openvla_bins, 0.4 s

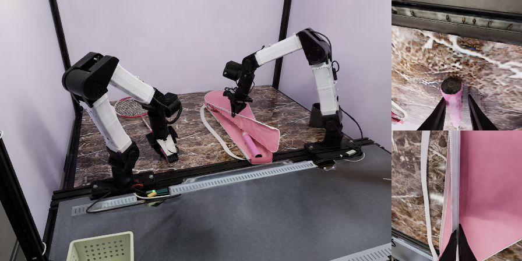R 169 -72 1266, -25 86 45, 87 0 49, 1. L -114 83 1077, 10 75 65, -89 36 -28, 38. Camera 618, 0 -87 -49

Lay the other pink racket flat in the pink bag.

128 128 128 128 128 128 0 128 128 128 128 128 128 92
